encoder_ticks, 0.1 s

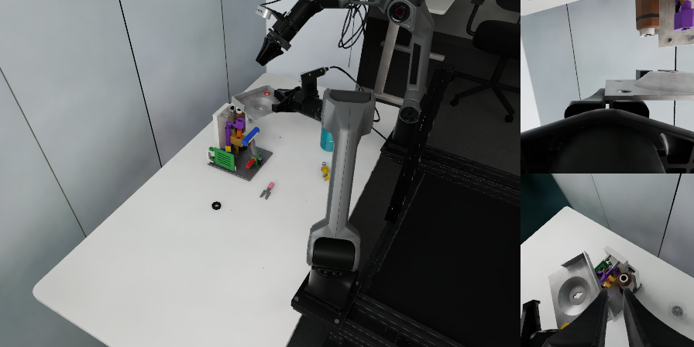R joints 2 101 -87 46 60 -56, 433 -161 307, 38 63 -67, 70 -68 -24, 15. L joints -66 126 -77 -65 -55 45, 357 -134 230, 93 -33 -15, 34 94 9, 4. Camera -106 758 851, 37 -63 -69, -86 -51 0
2072,3195,1059,2576,2726,1406,15,1297,3483,1174,1311,1422,2565,4

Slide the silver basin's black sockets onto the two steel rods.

2072,3195,1059,2576,2726,1406,16,1297,3479,1173,1309,1407,2567,0
